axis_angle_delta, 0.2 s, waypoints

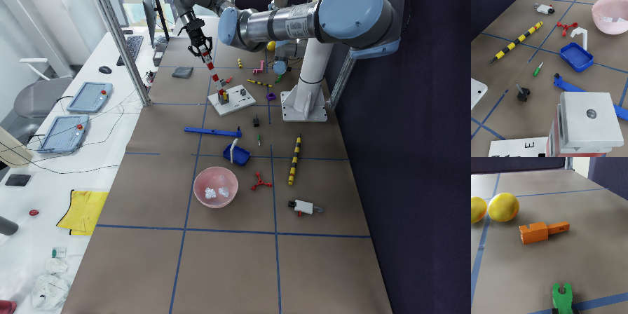R 98 -366 26, -18 -81 -55, -97 23 -1, 16. L 560 2 320, -41 47 -78, 86 50 -15, 34. Camera 360 1117 1016, 3 -58 -82, -100 -4 -2

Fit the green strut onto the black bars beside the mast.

right position: 0.0 0.0 3.0; rotation: -0.92 -0.32 -0.24 0.1; gripper: 0.0
left gripper: 3.5
